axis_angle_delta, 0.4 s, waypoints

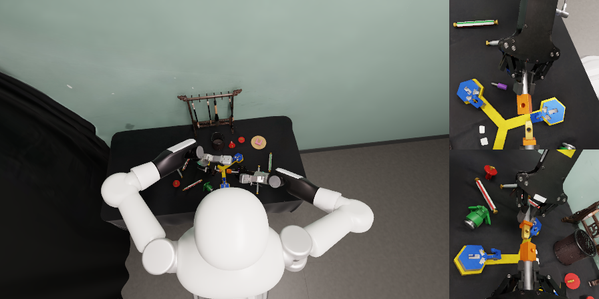R 408 -52 136, 39 81 -43, 86 -16 48, 12. L 424 43 135, -3 -40 -92, -98 21 -5, 12. Camera 0 -2 1267, 44 0 -90, -5 -100 -2

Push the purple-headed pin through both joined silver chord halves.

right position: -0.2 0.5 0.0; rotation: -0.22 -0.98 0.01 10.1; gripper: 0.0
left position: 0.3 0.0 0.0; rotation: 0.19 0.98 0.04 10.5; gripper: 0.0
